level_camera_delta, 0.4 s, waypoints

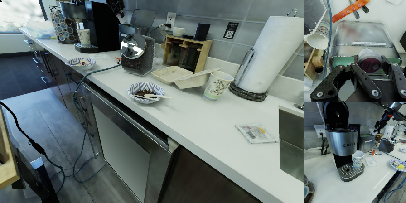R -198 9 914, 31 88 36, -75 -2 67, 50. Camera 282, 5 56 82, 100 -10 0

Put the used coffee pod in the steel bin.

R554501554502506496460
